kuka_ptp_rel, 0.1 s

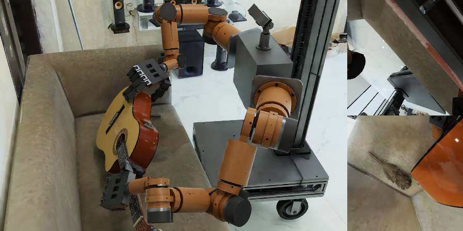R joints 6 75 125 93 -32 -78 -57, 498 -41 295, 40 -8 -91, -91 -18 -38, 81, tips -91 -47 166, -147 -170 136, -100 -169 150, -37 -90 43, -19 -109 35. L joints -99 -55 -143 84 -68 -91 -162, 531 448 167, -70 -38 -61, 63 7 -77, 0, tips -94 84 138, -83 85 111, -43 79 107, -39 90 35, -18 109 35. Camera 501 1559 1279, -9 -82 -56, -99 11 0

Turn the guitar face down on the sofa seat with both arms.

R: PTP_REL {A1 0.34, A2 0.00, A3 0.17, A4 0.20, A5 0.31, A6 0.23, A7 -0.19}
R: GRIP(74.7)
R: SET_thumb({thumb_x 0.2, thumb_y 3.2, thumb_z 1.3})
R: SET_index({index_x 2.6, index_y 2.8, index_z 0.9})
R: SET_middle({middle_x 2.2, middle_y 2.6, middle_z 0.4})
L: PTP_REL {A1 1.16, A2 -0.53, A3 -0.65, A4 2.25, A5 -0.47, A6 1.01, A7 1.19}
